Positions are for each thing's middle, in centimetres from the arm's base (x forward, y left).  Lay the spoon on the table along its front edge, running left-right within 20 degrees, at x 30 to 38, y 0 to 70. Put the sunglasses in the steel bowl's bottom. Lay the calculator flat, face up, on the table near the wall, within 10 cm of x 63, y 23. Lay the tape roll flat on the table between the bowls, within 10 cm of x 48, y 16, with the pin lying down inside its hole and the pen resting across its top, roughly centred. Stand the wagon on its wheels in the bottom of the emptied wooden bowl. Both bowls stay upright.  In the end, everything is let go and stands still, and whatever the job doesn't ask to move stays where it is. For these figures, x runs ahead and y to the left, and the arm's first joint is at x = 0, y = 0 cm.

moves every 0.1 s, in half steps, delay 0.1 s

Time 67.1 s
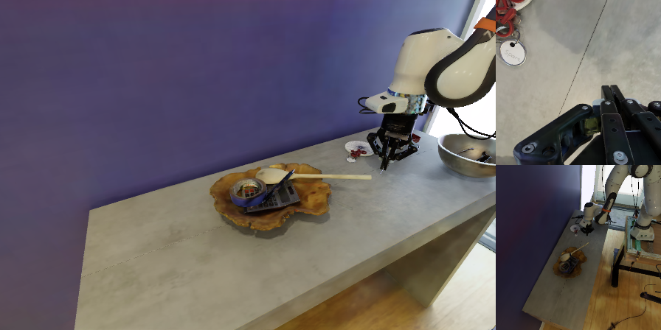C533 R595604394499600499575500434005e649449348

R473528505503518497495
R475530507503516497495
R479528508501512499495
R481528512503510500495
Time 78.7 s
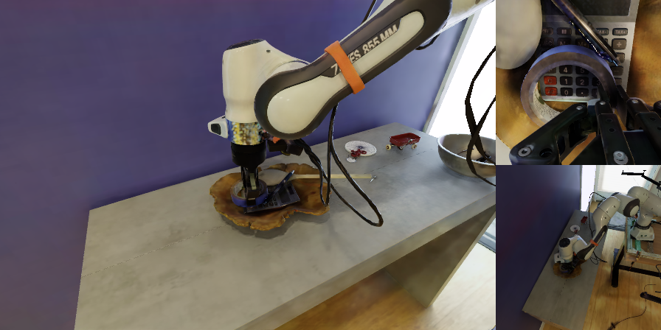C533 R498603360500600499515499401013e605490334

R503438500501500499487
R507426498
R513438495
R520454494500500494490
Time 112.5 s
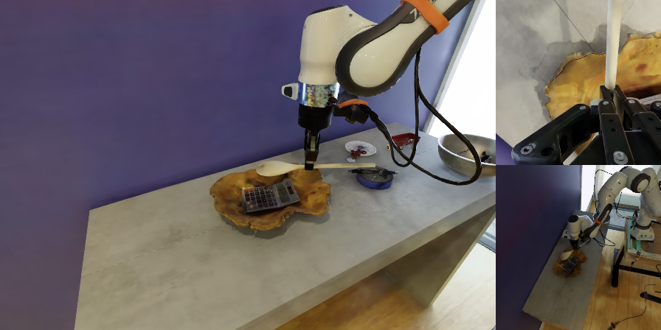C533 R537592380501600500480501402008e626460340

R496502502
R496502502
R496502502
R496502502
R496502502
R496502502
R496502502
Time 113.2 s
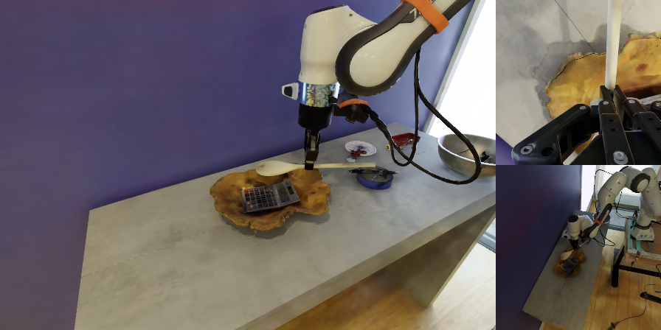C533 R537592380501600500480500402008e626460340

R501478487499494501492
R507454471499488504492
R519454447499476507492
R535460424499468507492
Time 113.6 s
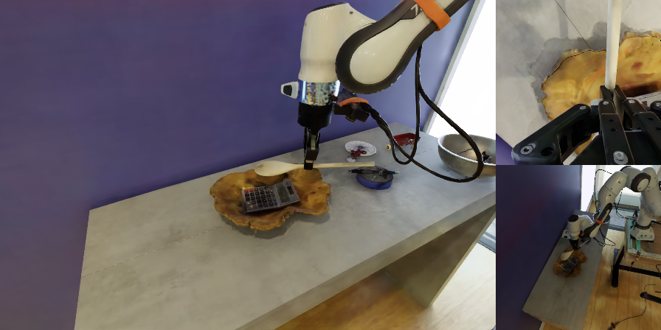C533 R536590378499600499484499401008e627459340

R542474425499470507492
R551486419500468508492
R554490419502464510492
R548492430500468508492
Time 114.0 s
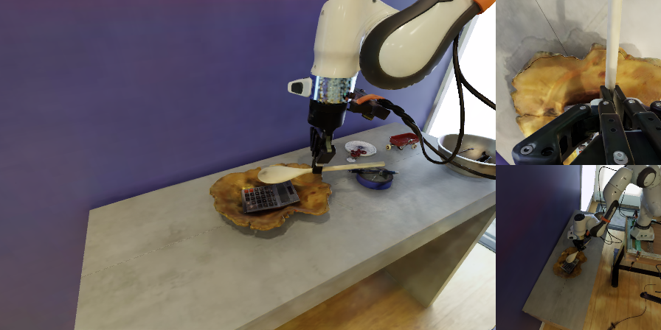C533 R539587367496600497501497400008e632453336

R550490426500466508492
R549488423502464510492
R544486432502470510492
R548488427502468510492
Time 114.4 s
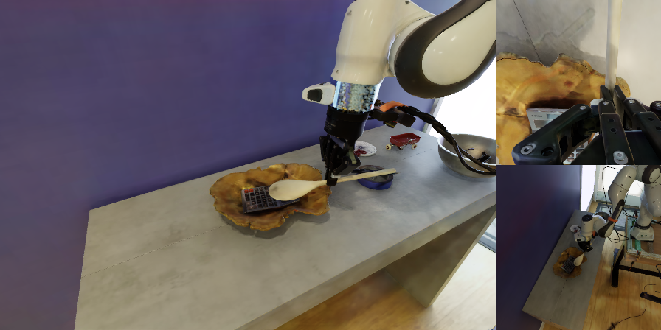C533 R544588356493600495519497402008e636449334

R549488423502466510492
R544488435502468510492
R543506436503470508492
R540526439503470508492
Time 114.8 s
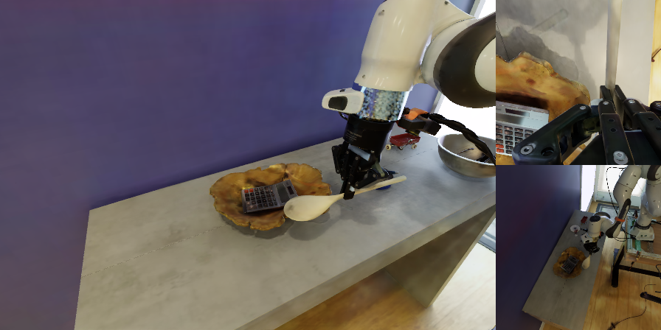C533 R549588345490599493535497406008e639445331

R536536443503474508492
R525556461502480507492
R515568478502488504492
R504574493502492504492
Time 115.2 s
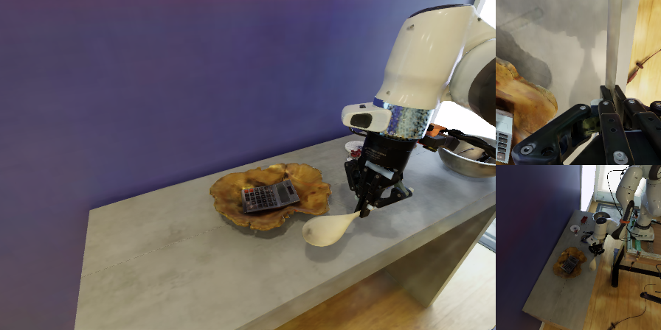C533 R555593336488599492545498411008e639445330

R497572497503494503492
R494564500
R490552502
R486540503
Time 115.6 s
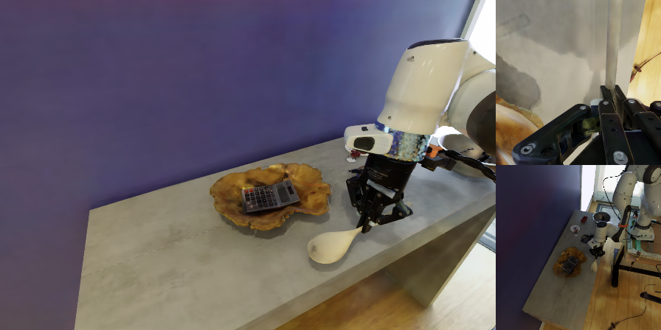C533 R557603335487599491547498412008e634450334

R482532505
R482526505
R483526506
R485526505
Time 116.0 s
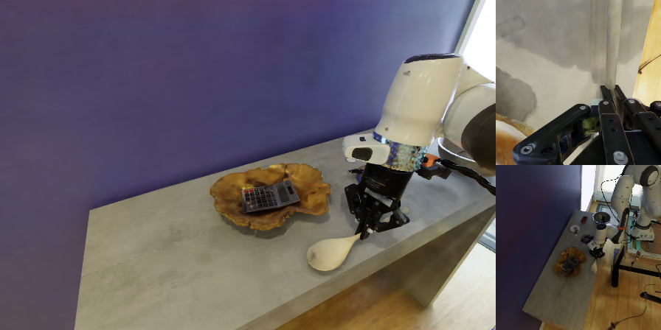C533 R557607335487599491548498412008e631453335

R485526505
R486522503
R486516503
R486510503
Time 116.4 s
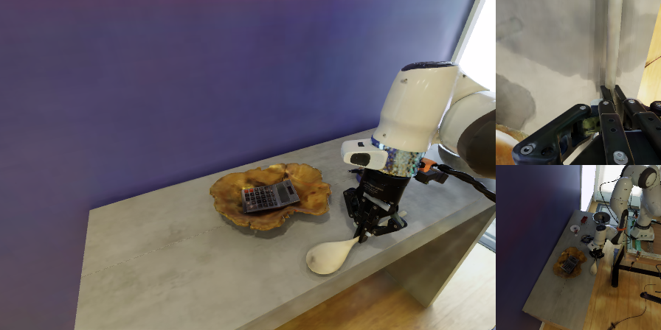C533 R556610335487599491548498413008e629454336

R486506503
R486504503
R489504503
R492504500
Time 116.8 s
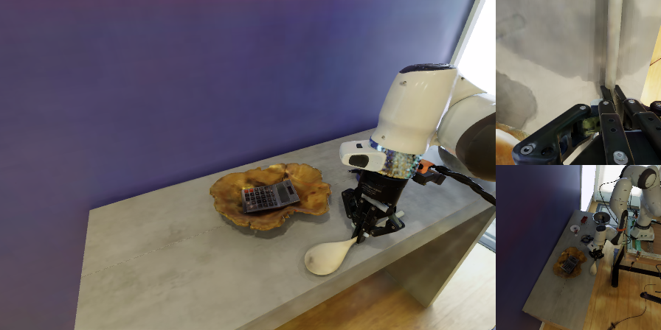C533 R555610336487599492549499413008e628455335

R497502500500502500527
R499502501500502500527
R501500501500502500527
R501500501500500500517
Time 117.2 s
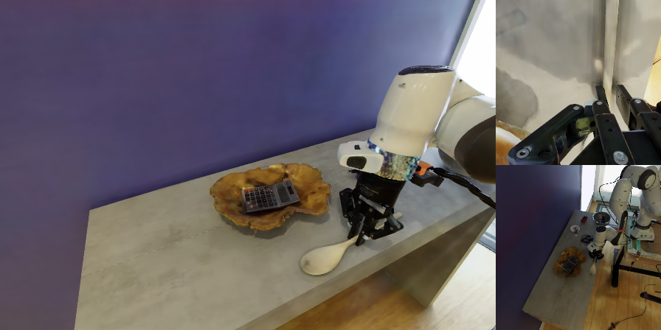C533 R554611336487599492548500412022e628456335

R503500500500500500508
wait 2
R501466499
R501430499
R499398504494510500500
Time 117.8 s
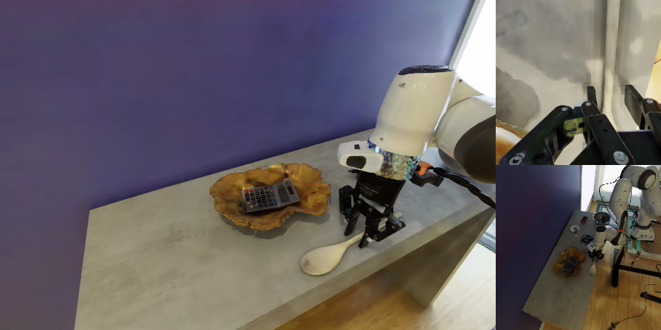C533 R554610336486599492548500412035e629455335

R503374511490520499500
R509388522484532496500
R515412528481540496500
R517446526479542497500
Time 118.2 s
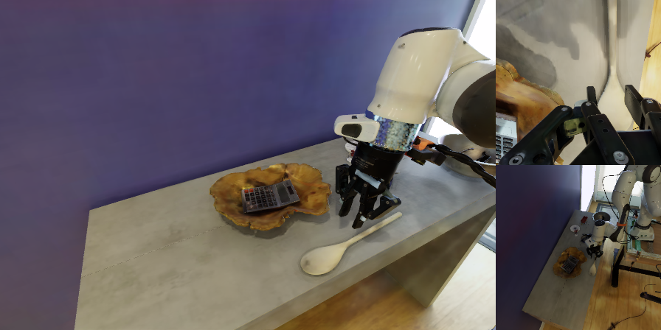C533 R549596339482598490538498407035e636449335

R512468522476544497500
R508482518474546495500
R501486517473548497500
R491488516472548498500
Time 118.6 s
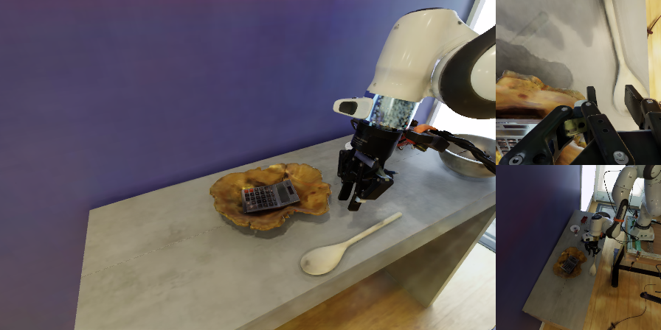C533 R549592344479597486516489402035e640447337

R484492518470550500500
R481494518470550500500
R477496519470550500500
R475496518470548503500
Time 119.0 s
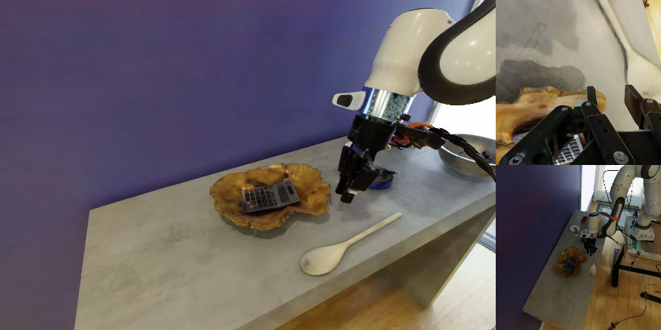C533 R548591349474595482491479403035e642448340

R472494518470548503500
R474494519469550504500
R471494522472550504500
R471494522470550505500
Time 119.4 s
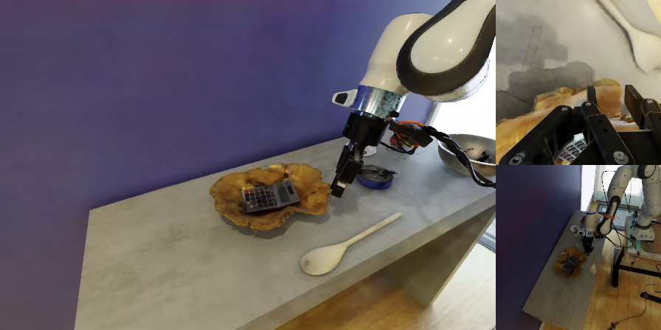C533 R545591353469592478468468411035e642450344

R468494522473552505500
R468494522472552507500
R468494525473552505500
R468492525473552505500
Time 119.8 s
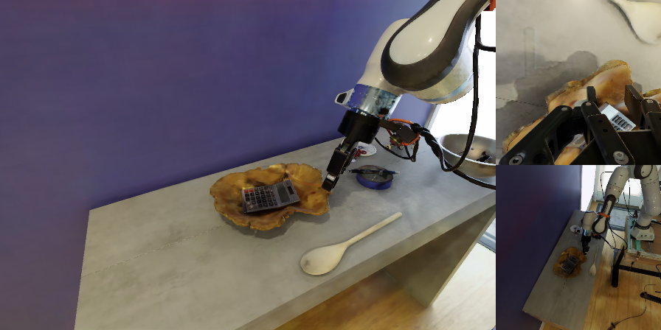C533 R542591358462589477448458425035e642452348

R467492527473552505500
R468492525473552508500
R468492525473552508500
R470492527473552508500
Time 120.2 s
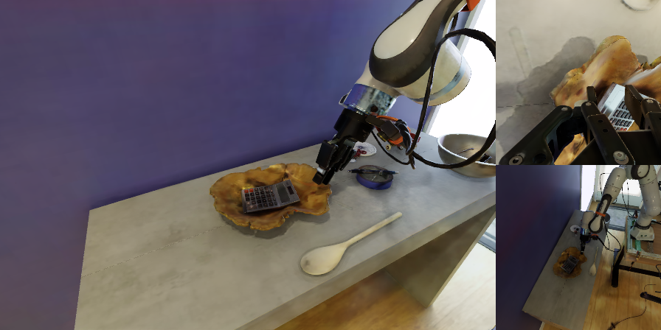C533 R539591363454586478432450446035e642455351

R469492528472550507500
R475492518479536505500
R477492516480534506500
R476492514482534505500
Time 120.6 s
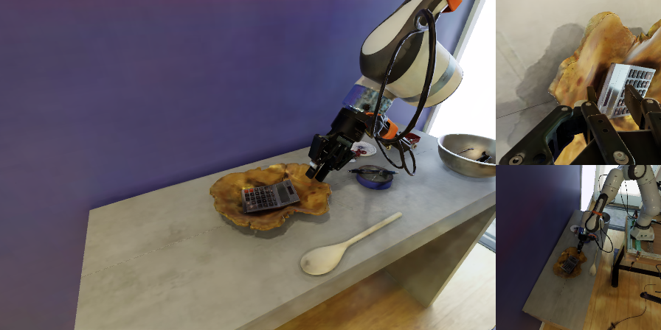C533 R536591367449583481423445467035e643458355

R478490512482534505500
R482490508485524505500
R482490508487522505500
R482490511487524505500
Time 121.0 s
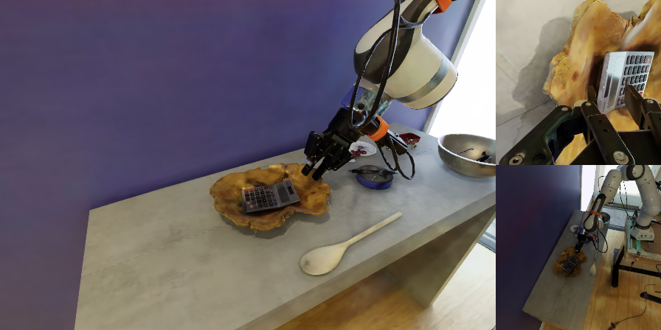C533 R534591370445582483420443480035e643460357

R482490513485528505500
R483490512485526505500
R486490506487520505500
R489490503490512505500
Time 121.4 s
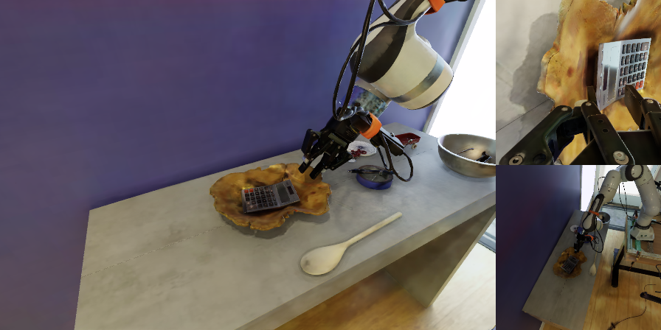C533 R533591372443581485419442492035e643461358

R491490497493508505500
R493490496494506503500
R493490496496506504500
R493490496496504504500
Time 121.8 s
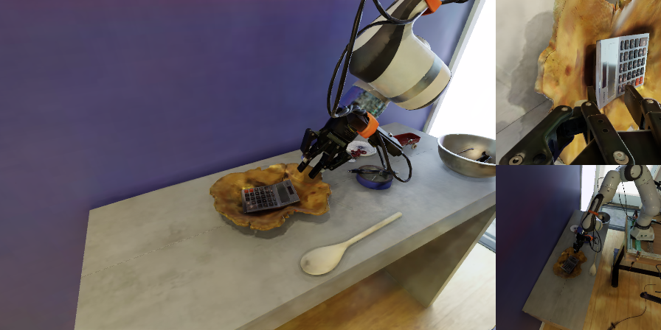C533 R532591373442581486419441495035e643462359

R496492496
R499496499
hold
hold
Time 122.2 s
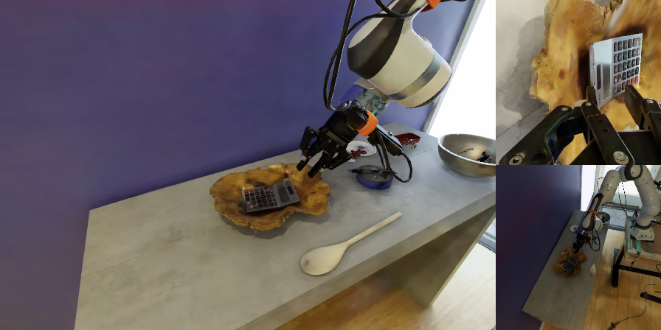C533 R532590372441579486420440499035e644462360

hold
hold
hold
hold
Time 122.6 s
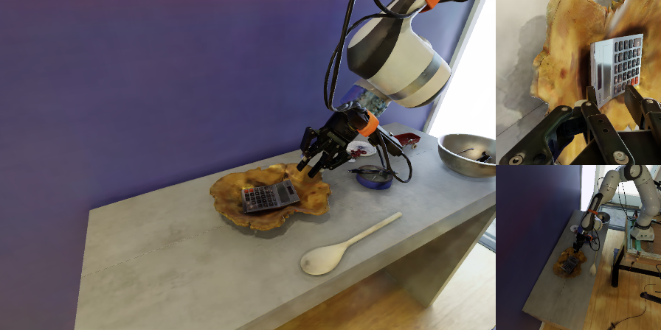C533 R532590372441579485420440497035e644463360

hold
R486516498
R474534495
R463548493
R460556490
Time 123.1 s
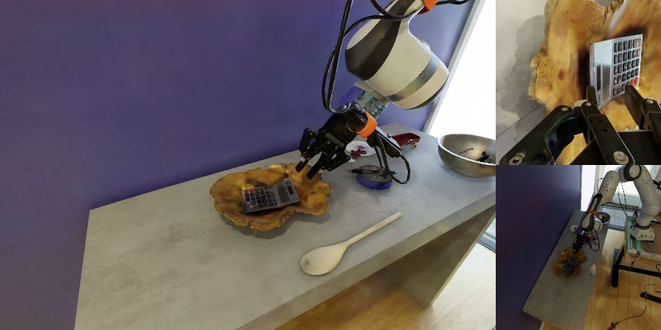C533 R530591372440579485421439498035e643464361

R462556494
R466550498
R473540502
R477532504
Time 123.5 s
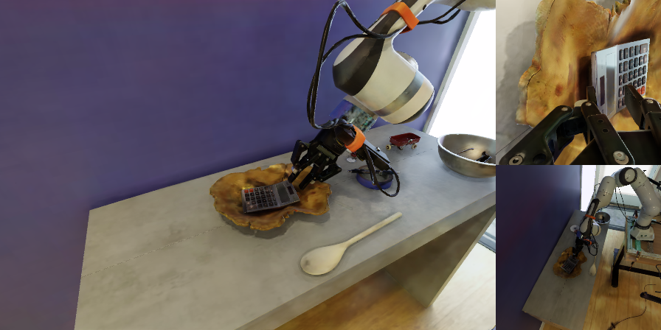C533 R526598369440579485421439499035e638471363

R482526505
R483524503504496498500
R483524503506496497500
R485524502506496497500
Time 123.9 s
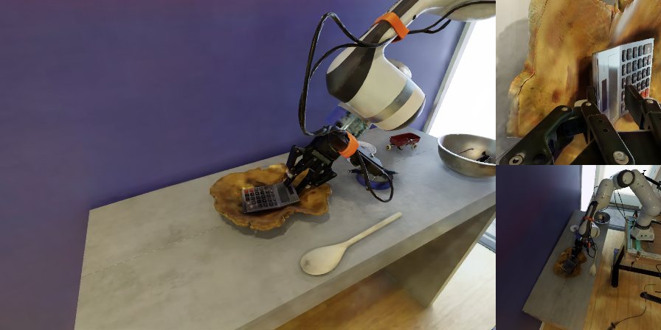C533 R523601369440578485421439499035e636474364

R486520501504496498500
R490516502
R494512503
R497510506
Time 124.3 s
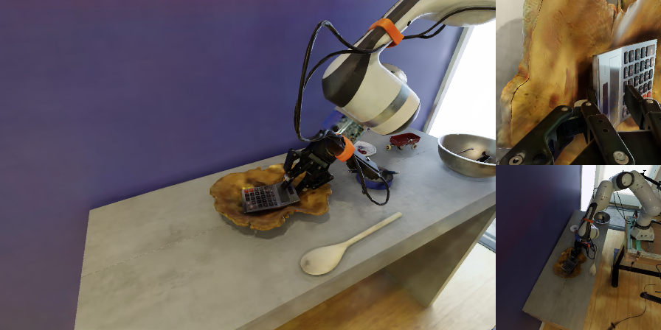C533 R522603369440579484421439499035e634476364

R499508504
R499506504
R500506503
R500504500
